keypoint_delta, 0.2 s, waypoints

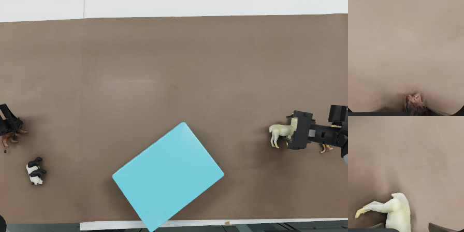R 409 826 73, -59 77 25, 15 -20 97, 74. L -632 850 84, -13 88 46, 96 0 29, 65. Camera 865, -1 99 14, 100 1 0

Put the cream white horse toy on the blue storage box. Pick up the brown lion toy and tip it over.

R494512496501499495501510488 L506497507495498501504497505
